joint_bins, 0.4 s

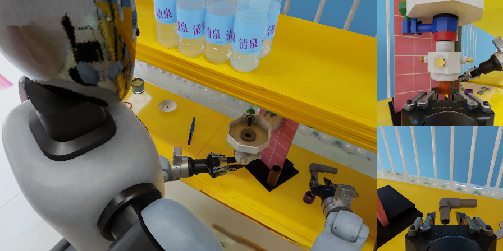R joints -30 54 -6 68 34 -13 -27, 667 -164 53, 66 59 -47, 65 -76 -3, 40. L joints 72 -69 -5 -95 -12 -19 6, 465 26 99, 84 -54 1, -54 -84 -1, 21. Camera -61 -361 924, 42 56 -71, 80 -60 0

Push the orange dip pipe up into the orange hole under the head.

128 128 128 128 128 128 128 101 129 129 128 125 128 130 127 27
